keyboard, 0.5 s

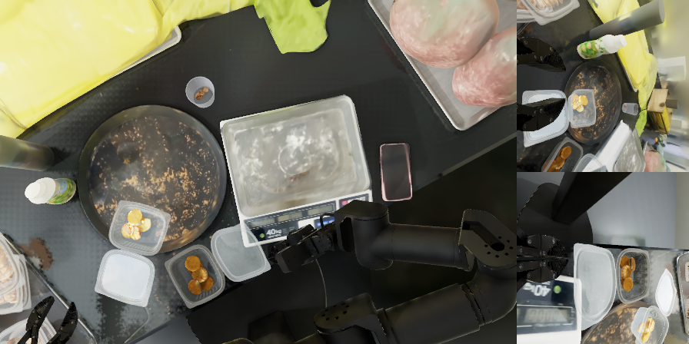R 38 1329 -152, -55 78 -29, -46 0 89, 0. L -457 1180 -248, 22 58 79, 96 0 -27, 43. Camera 1396, 0 100 5, 100 0 0

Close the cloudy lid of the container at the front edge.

R> a26 r38 s13 k2 q2 l1
